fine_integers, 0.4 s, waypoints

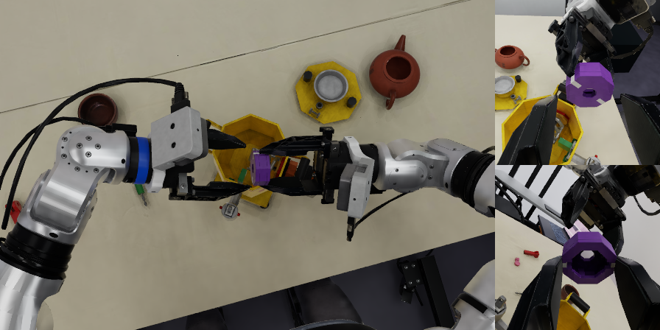R 258 -19 235, 16 98 14, 77 -21 61, 38. L 265 16 248, -17 -90 -39, -98 13 14, 48. Camera 139 34 833, 21 -5 -98, -22 -97 0
25770,-1907,23508,-9004,-15166,-18817,3765,26483,1570,24751,14289,-14895,7873,4763

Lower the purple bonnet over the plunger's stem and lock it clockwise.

25770,-1907,23508,-9023,-15156,-18810,0,26008,-385,23733,14235,-14925,7821,4786
